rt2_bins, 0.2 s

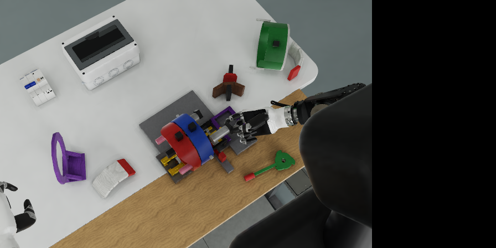R 371 -100 125, 31 79 53, 82 6 -57, 24, tips -111 115 151, -124 164 166, -106 114 121, -122 112 104, -143 110 95. L 416 408 291, 46 -64 -61, 88 24 42, 28, tips 48 112 187, 51 176 197, 52 125 145, 71 130 131, 93 133 126. Camera 27 244 1173, 36 -22 -91, -52 -85 0

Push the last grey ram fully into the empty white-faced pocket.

0 127 136 129 130 127 127 255 128 128 128 128 128 128 128 128 128 128 128 128 128 128 128 128 128 128 128 128 128 176 128 128 128 128 128 128 128 128 128 128 128 128 128 128 128
